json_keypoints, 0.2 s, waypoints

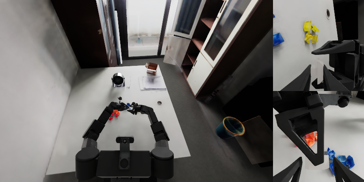R 528 9 108, 29 89 -35, 96 -29 4, 53. L 531 23 113, 13 -87 -48, -19 -50 84, 20. Camera -98 -53 1158, 63 -1 -77, -1 -100 1
{"right": {"points": [493.9, -98.0, 149.9, 493.5, 19.8, 106.8, 563.3, -1.7, 109.4]}, "left": {"points": [515.5, 126.6, 171.1, 527.3, 12.8, 129.8, 534.8, 32.7, 96.3]}}

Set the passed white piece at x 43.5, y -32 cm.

{"right": {"points": [493.8, -96.9, 149.4, 494.0, 21.0, 106.9, 563.0, -0.5, 108.9]}, "left": {"points": [515.6, 126.4, 171.5, 527.7, 14.1, 127.5, 534.2, 31.5, 98.4]}}
